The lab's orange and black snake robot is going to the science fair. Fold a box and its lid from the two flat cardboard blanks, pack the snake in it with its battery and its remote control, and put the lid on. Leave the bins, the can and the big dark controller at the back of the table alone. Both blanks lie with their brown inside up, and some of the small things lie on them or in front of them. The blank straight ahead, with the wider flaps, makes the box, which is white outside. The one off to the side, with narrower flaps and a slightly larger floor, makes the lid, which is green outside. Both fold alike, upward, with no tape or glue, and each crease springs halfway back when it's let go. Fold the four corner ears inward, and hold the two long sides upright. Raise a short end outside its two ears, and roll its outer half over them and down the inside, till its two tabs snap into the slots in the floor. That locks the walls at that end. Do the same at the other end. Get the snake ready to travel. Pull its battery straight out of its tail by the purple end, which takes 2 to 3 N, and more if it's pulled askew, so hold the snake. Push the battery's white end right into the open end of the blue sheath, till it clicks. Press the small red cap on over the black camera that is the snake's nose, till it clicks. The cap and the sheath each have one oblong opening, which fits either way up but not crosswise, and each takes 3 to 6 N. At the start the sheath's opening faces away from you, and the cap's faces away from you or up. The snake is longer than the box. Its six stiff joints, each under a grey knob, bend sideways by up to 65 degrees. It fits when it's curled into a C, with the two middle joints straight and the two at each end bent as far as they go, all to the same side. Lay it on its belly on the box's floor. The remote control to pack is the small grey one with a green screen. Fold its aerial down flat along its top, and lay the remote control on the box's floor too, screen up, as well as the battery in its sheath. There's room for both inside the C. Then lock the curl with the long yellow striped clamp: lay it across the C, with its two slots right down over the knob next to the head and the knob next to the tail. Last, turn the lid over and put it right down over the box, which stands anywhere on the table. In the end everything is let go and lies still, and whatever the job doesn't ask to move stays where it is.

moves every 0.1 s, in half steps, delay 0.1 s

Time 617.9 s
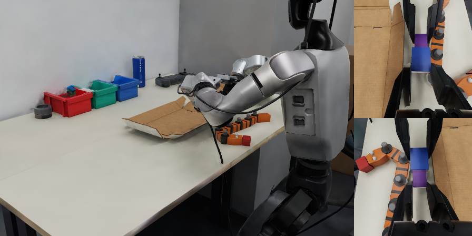C521 R537602541457573447424503565020e604570560 L532603534547569555578497437026e522572464

R504492499498494504490 L503494495504504499490
R505492496498492504490 L505494496504504499490
R503494495497494503490 L506496498
R513498510498496501525 L504500499
R525498523497498500525 L504500499
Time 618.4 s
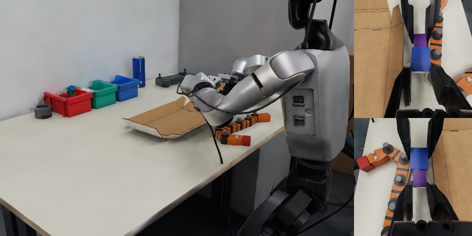C521 R537601541457572445422501563022e604569560 L532602534548568556577499436026e522572463

R531498540500500500519 L491498471500484497490
R530500545 L479498444500468497490
R520500530 L485494455500476497490
R526500528500508500500 L485486460504474499490
R538500533500516500500 L478488448504466499490
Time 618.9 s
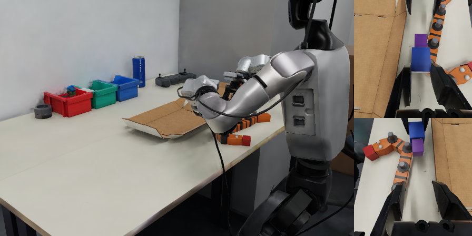C521 R543601547457571444422502562043e610568560 L529602526539568563586498449026e525573452

R530498527500514500500 L483492454502474499490
R526494525500512503495 L480484457503474500490
R533496530500516503495 L473488447502466499490
R529498525501512502500 L480494454500472497490
R526494525501512504492 L480490457503472500490
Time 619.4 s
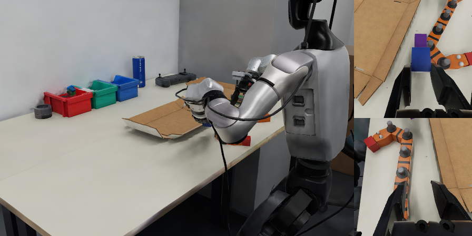C521 R551602552452571448429503570039e618567560 L524602515524568569595498469026e529574441

R533496530500516503492 L472492445501468502490
R532498525500514500500 L480498449500474500490
R526494525501512502493 L474494451503474500490
R532496528503514503493 L470500442503470500490
R532498528501514502500 L474502444500472500490
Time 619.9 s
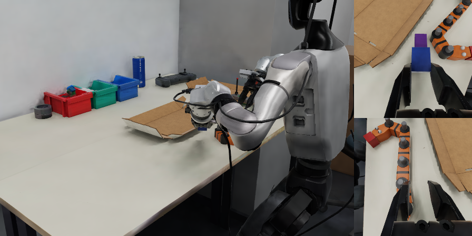C521 R559602558447570453436503577026e625565558 L519602502507568573600497493026e537573431

R529494528501512502493 L471500444501474502490
R530494530501514502493 L469504438501474502490
R534500531500516500500 L469508435500474500490
R531498531501516502493 L466510435501474502490
R533498533501514502493 L464514429500472503490
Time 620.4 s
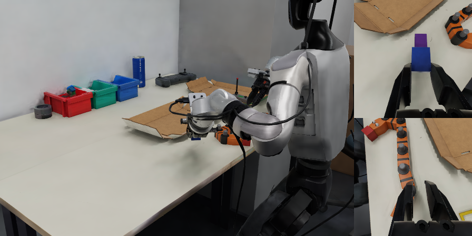C521 R564602562442570457442503582018e631563556 L513603491493567574599497511026e546572424

R535498533503514500500 L463518422498470501490
R534498534503516500494 L463518422498472501490
R534498534503516500495 L463520419498472501490
R533498533500514500500 L467520423498474501490
R525498526502512499500 L477516441497482500490
